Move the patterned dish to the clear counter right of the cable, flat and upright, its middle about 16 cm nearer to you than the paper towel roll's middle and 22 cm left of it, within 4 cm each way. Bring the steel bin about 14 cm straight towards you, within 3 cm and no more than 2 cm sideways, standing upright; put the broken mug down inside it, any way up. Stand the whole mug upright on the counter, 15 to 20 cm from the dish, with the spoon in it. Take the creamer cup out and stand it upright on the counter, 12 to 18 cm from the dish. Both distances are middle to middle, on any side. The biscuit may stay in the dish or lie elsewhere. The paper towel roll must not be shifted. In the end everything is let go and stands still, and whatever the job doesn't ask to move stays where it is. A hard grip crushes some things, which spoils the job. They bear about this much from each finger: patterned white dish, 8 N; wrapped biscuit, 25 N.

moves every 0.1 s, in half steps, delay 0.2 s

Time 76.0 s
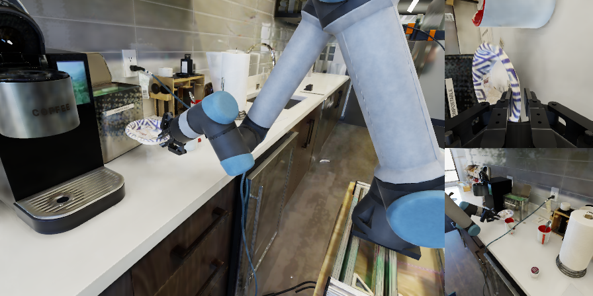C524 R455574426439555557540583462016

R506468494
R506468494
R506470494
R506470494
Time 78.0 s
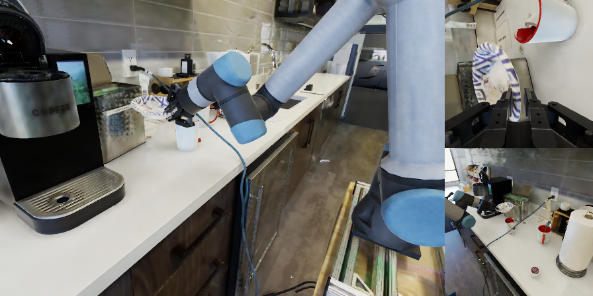C524 R461554429439555557540583462016

R504504499
R504504499
R503504499
R503504499
hold
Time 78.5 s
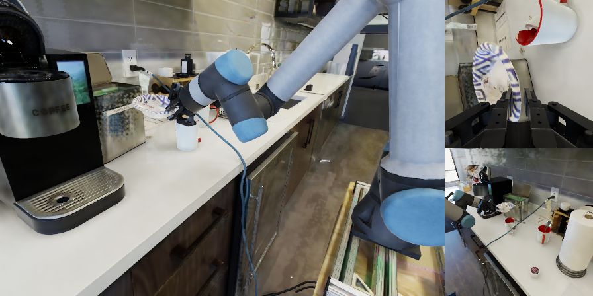C524 R462554429440556557540583462016

hold
hold
hold
hold
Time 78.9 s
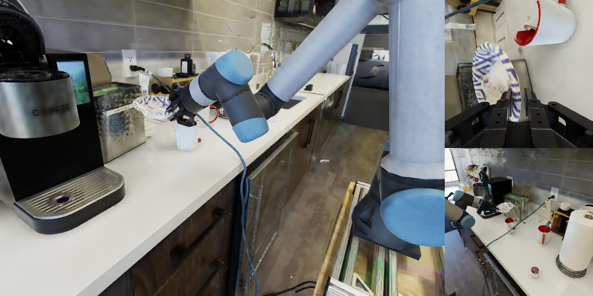C524 R462555429440556557541583462016

R508500509
R516498516
R521498519
R526498523
R530498526
R528498525
R531496528
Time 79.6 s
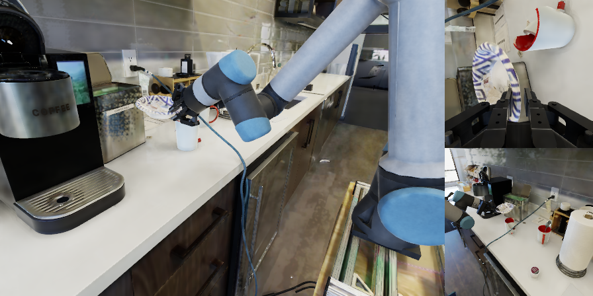C524 R465555431440556557541583462016

R533496529
R530496526
R531496528
R531496528
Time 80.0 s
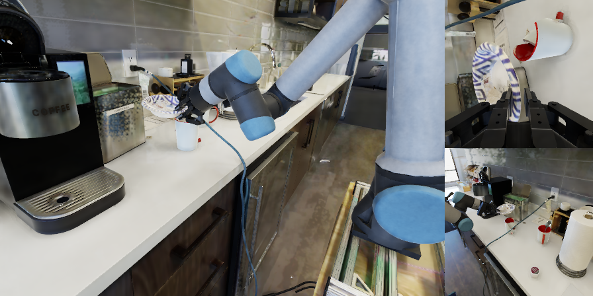C524 R468555434440556557541583462016

R530496526
R532496527
R533496529
R530498526
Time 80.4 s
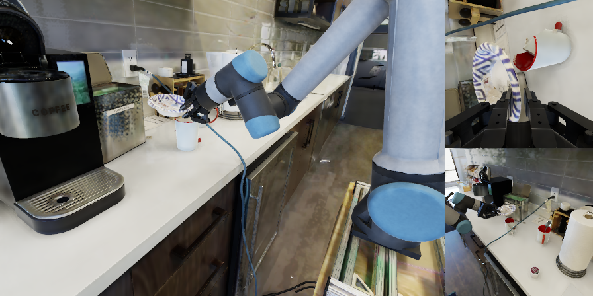C524 R472554437440556557541583462016

R531498528
R531498528
R528498525
R530498526
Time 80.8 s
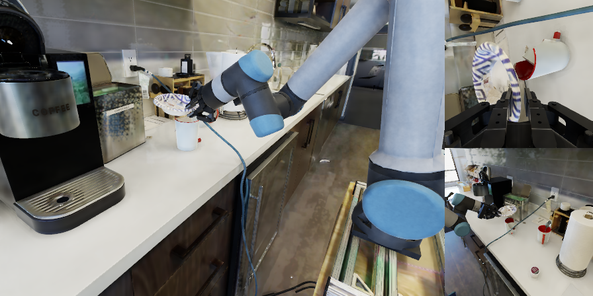C524 R476554441440556557541583462016

R531498528
R530498526
R531498528
R533498529
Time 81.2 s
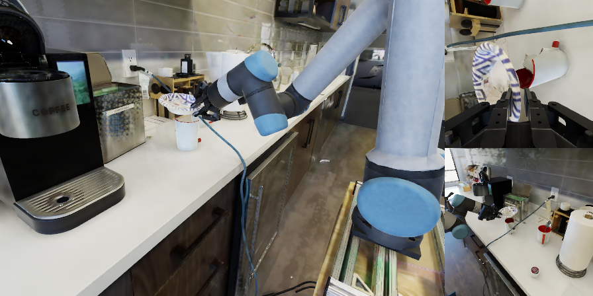C524 R479554444440556557541583462016

R530498526
R531500528
R531500528
R528502525
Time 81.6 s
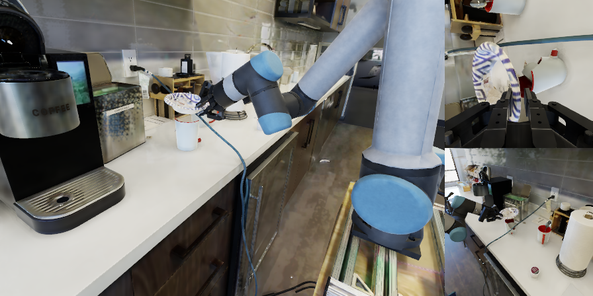C524 R483554447440556557541583462016

R529502528
R531502528
R530502526
R531502528
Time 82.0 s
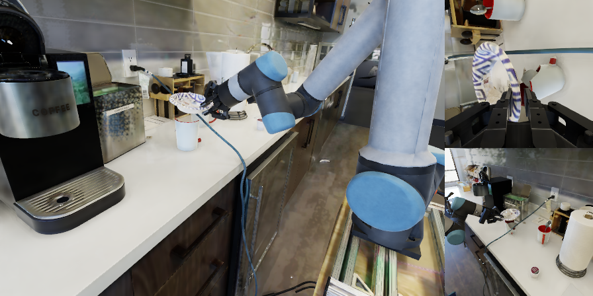C524 R487555450440556557541583462016

R531504528
R528504525
R529504528
R531504528
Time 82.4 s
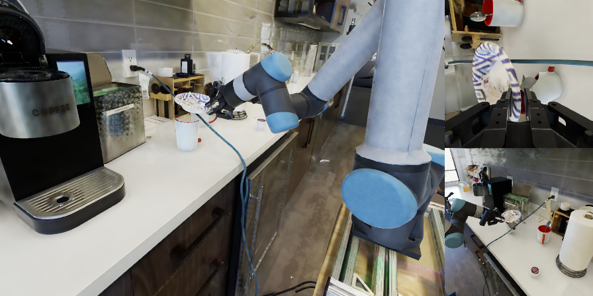C524 R490556454440556557541583462016

R530504526
R531504528
R531504528
R527504527
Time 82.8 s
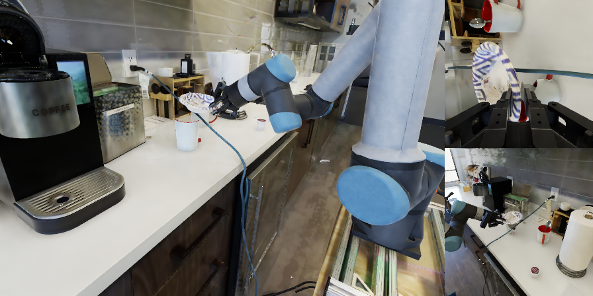C524 R494556457440556557541583462016

R529504528
R531504528
R530504526
R531504528
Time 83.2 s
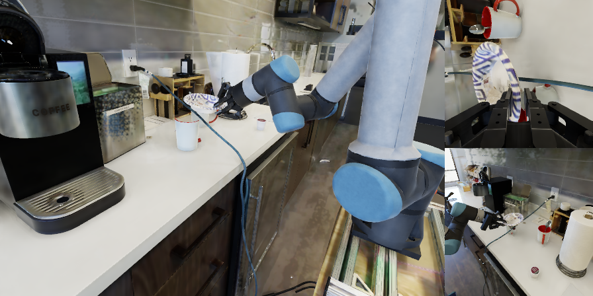C524 R497557460440556557541583462016

R531504528
R527504527
R529504528
R531506528
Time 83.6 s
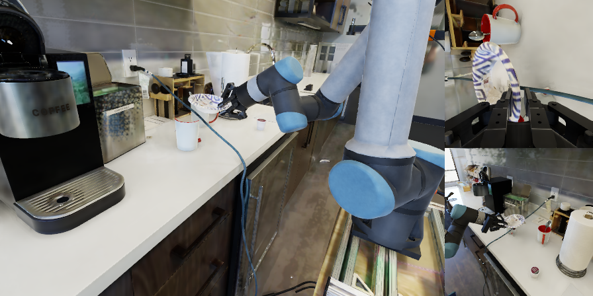C524 R501558464440556557541583462016

R528506525
R529506528
R531508528
R529508528
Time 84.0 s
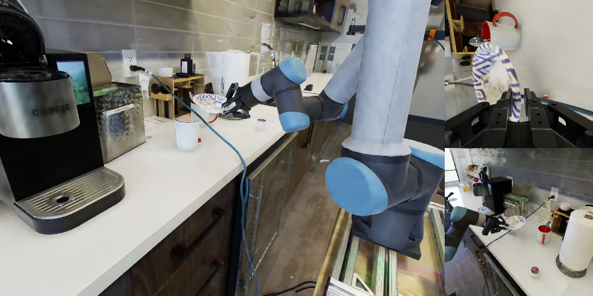C524 R505558467440556557541583462016

R531510528
R531512528
R527512527
R527514527
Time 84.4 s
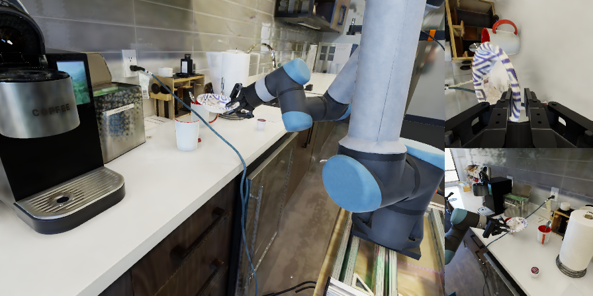C524 R508559470440556557541583462016

R528514530
R525514527
R527516529
R527520529
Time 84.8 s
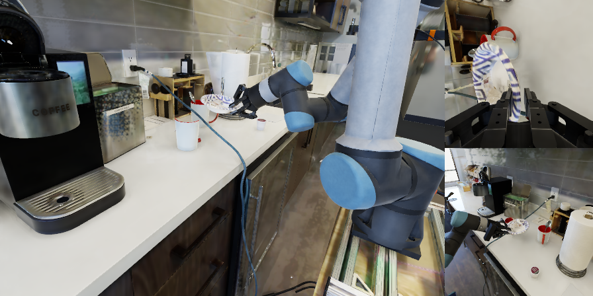C524 R512560473440556557541583462016

R523518528
R525522529
R524522531
R521520527
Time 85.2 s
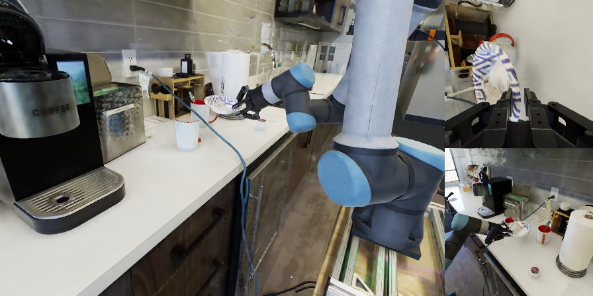C524 R515562477440556557541583462016

R520522529
R520524531
R518522529
R520524531
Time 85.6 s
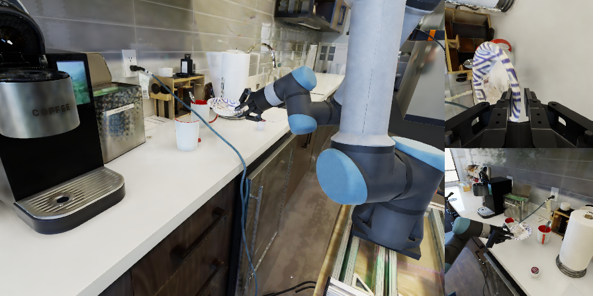C524 R517564480440556557541583462016

R519526533
R516524530
R518526531
R517526533
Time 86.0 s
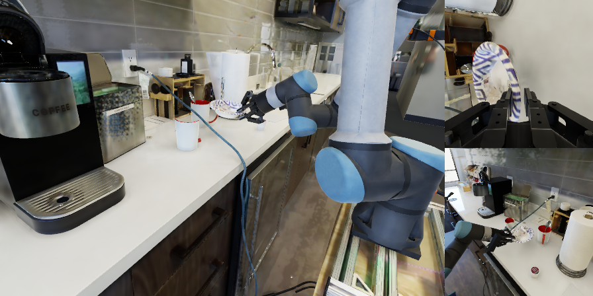C524 R520567483440556557541583462016

R516524530
R518526531
R517526533
R516524530
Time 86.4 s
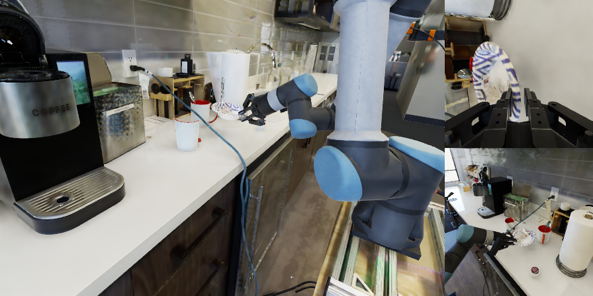C524 R522570486440556557541583462016

R518526531
R517526533
R516524530
R518526531
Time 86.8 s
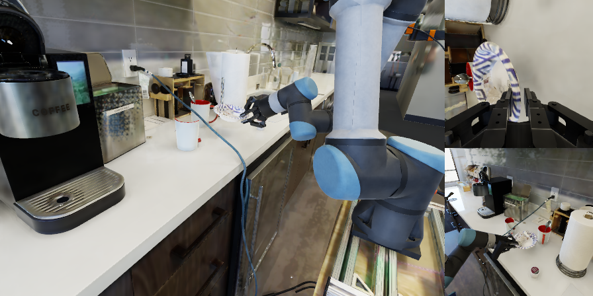C524 R524573490440556557541583462016

R517526533
R516524528
R518526531
R518526531
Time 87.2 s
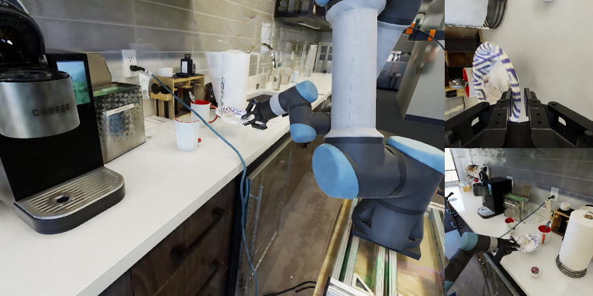C524 R526576493440556557541583462016

R516524530
R516524528
R514522528
R513522525
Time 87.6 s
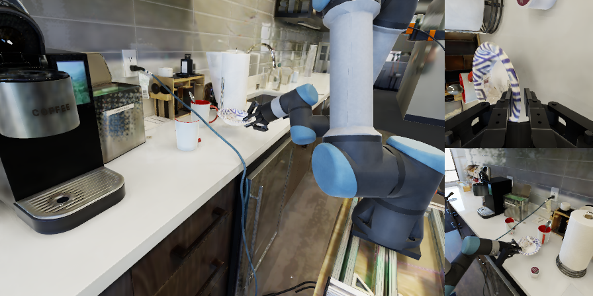C524 R528579496440556557541583462016

R512520523
R509516518
R507516517
R506516514
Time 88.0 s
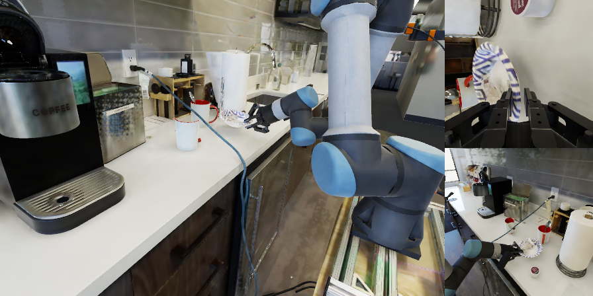C524 R529582498440556557541583462016

R504516514
R504516514
R502514513
R503514511
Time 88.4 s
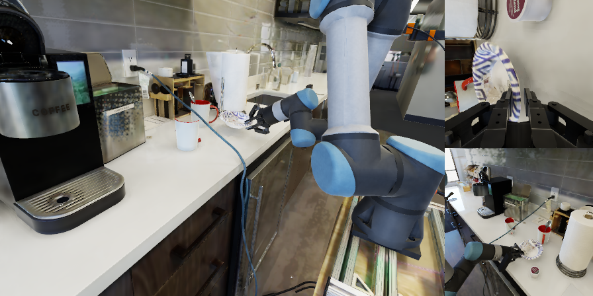C524 R530583500440556557541583462016

R501512511
R501512509499500497500
R501512509
R501512509
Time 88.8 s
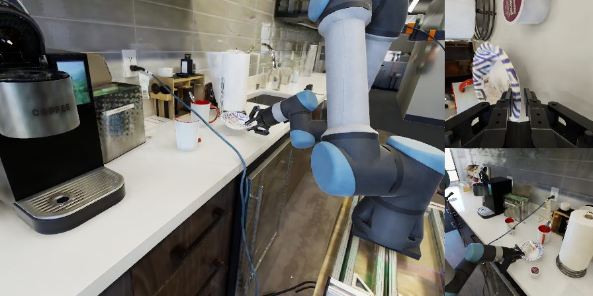C524 R530585501440556557541583462016

R500512508
R500510508
R500510506
R498508506
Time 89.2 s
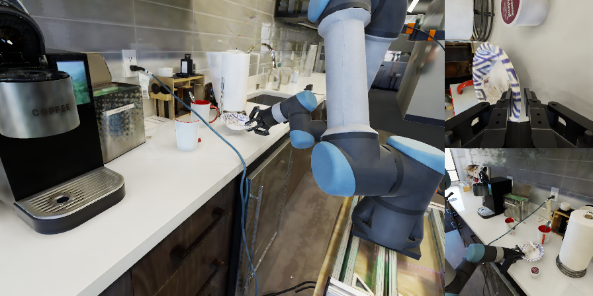C524 R530586502440557557541582461016

R499510504497500497500
R498510506494500494500
R496512505490500491500
R496510505489500488500
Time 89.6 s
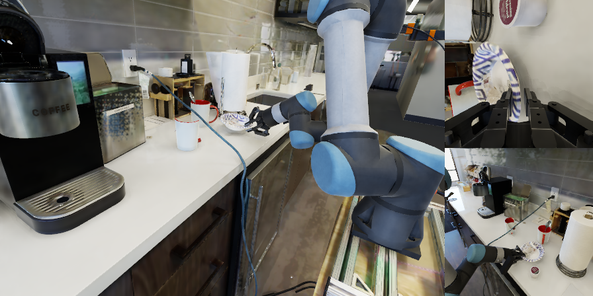C524 R530587502441558556542582460016

R496508505488500486500
R496506505488500486500
R497504503489500488500
R497502503492500491500
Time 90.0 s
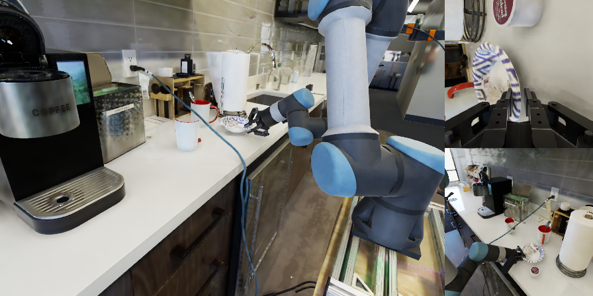C524 R530588502444563553546577456016

R497500503495500494500
R497500503
R497498503
R497498503
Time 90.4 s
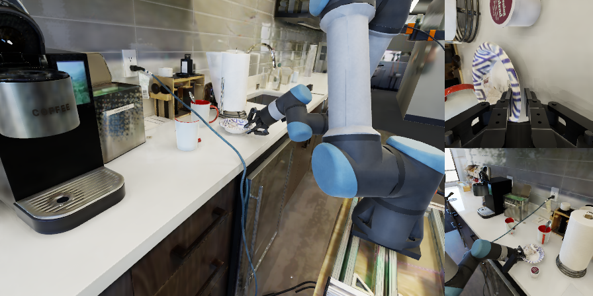C524 R530589502446567551548574454016

R497498501
hold
hold
hold
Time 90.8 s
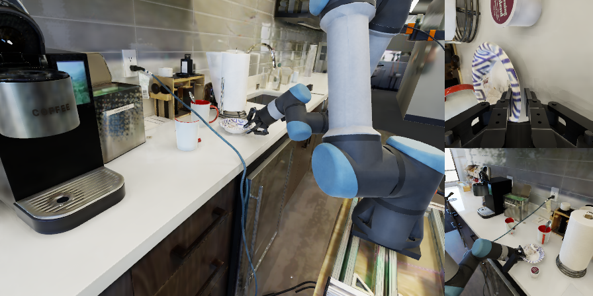C524 R530589503446567551549574454016

hold
R500498500500500500508
R500498500500500500508
R501496498489500488508
R500496494478500476508
R503492490470500470500
R507486485465500464500
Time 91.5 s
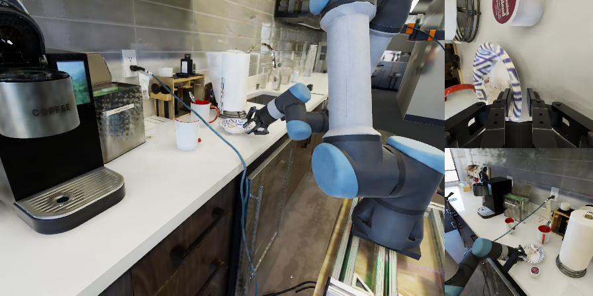C524 R530588503448569550550572452024

R517456472473498473500
R527426460481498479500
R498402445485494481500
R467388437485490481500
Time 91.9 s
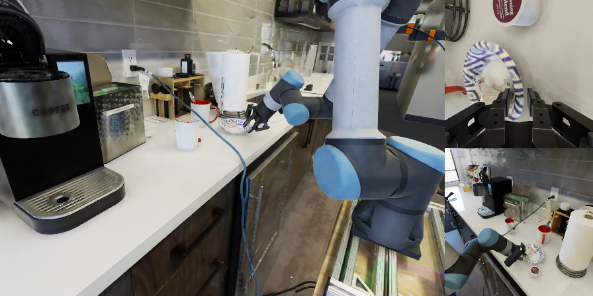C524 R531585501458581540559558444024

R427384431484484476500
R399384429483482474500
R378386426482480471500
R403414442486484479500
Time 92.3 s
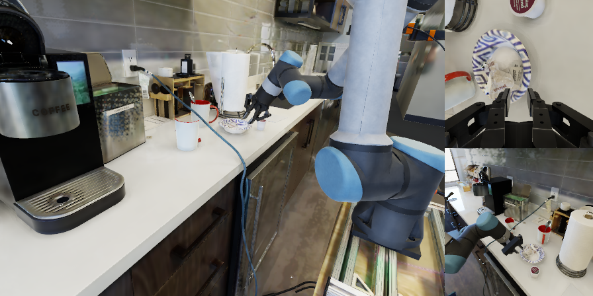C524 R526572493463587533566550444024

R399414441486484477500
R404420445486484479500
R402420446486484479500
R425438458488488484500
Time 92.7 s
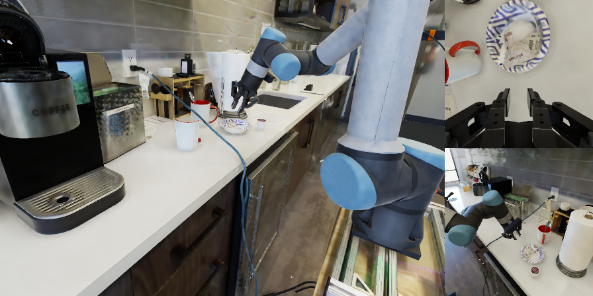C524 R513561486470592525575539446024

R450458472493492489500
R472478483496496492500
R486492491
R495500496
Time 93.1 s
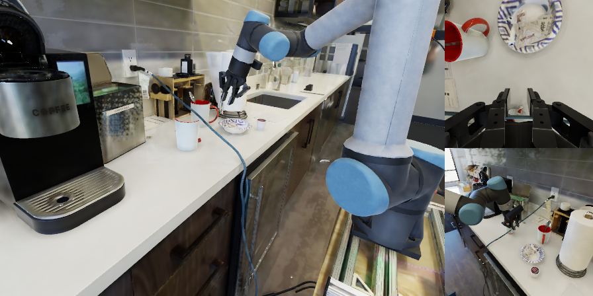C524 R505553481475595520580532449024

R498504499
R500506500
R500506500
R500504500
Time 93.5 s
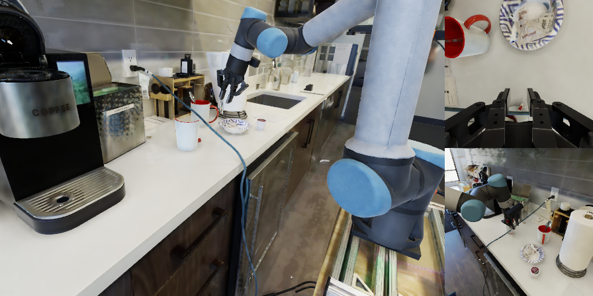C524 R504552481476595520580531449024

hold
hold
hold
R496498501
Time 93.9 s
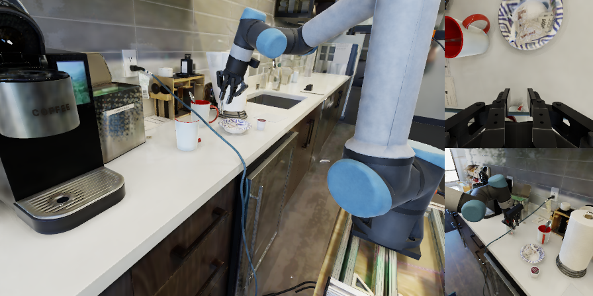C524 R504553481476595519580531449024

R478492504498498499500
R452484506496496499500
R419474506493494496500
R384464504490492493500
R351458495488490490500
R323452484487488488500
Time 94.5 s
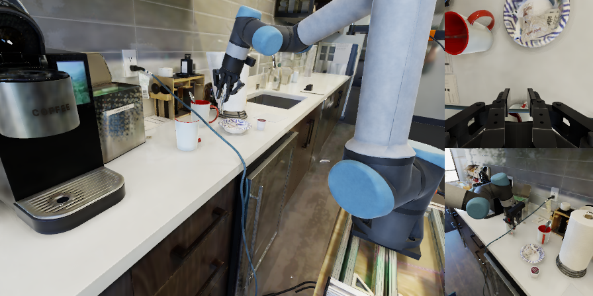C524 R497551482477596517581529449024

R298450469486486485500
R281448449486486485500
R272450425486486483500
R271454401487484481500
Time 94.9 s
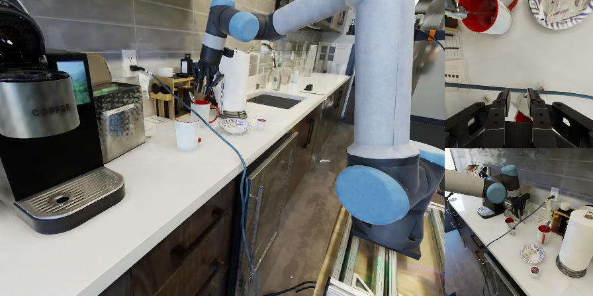C524 R475545480481598510585522452024

R278458380488484479500
R289466363490484478500
R308472350492486479500
R331478345494486479500
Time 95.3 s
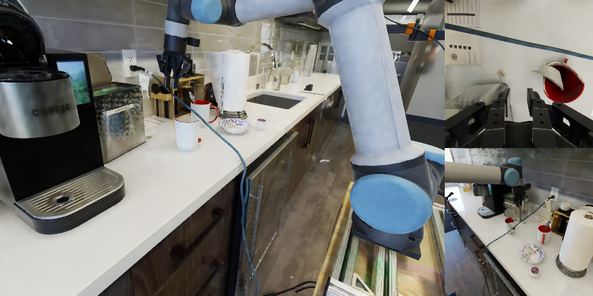C524 R448540468488599504589512457024

R357484348495488482500
R382488361497488484500
R409492382498490487500
R438496409499492491500
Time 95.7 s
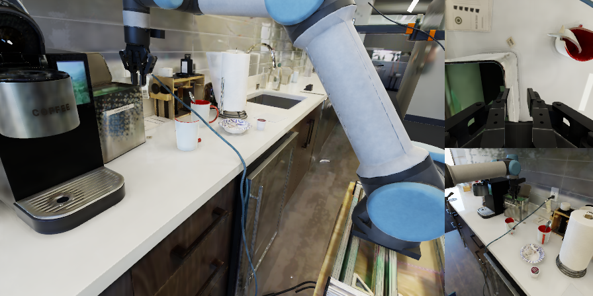C524 R428537450496600501592504462024

R462498442500496494500
R479500466
R489500482
R494500492
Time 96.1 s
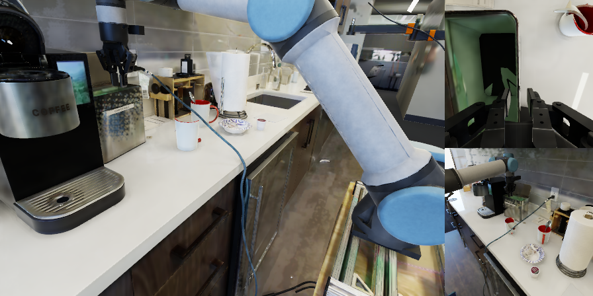C524 R420537440500600500593500464024

R497500495
hold
hold
hold
